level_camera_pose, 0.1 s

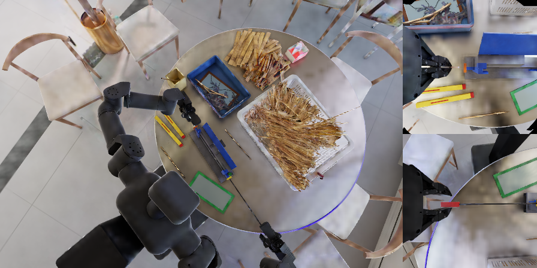R 354 1344 -278, -7 99 10, 84 0 55, 37. L -69 1356 375, 9 99 -14, -84 0 -54, 4. Camera 1450, 0 98 20, 100 0 0
R589836181493599510584500555037 L483839344509599486416500446004

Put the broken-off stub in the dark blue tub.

R589835181493599510584500555038 L483839344509599486416500446000
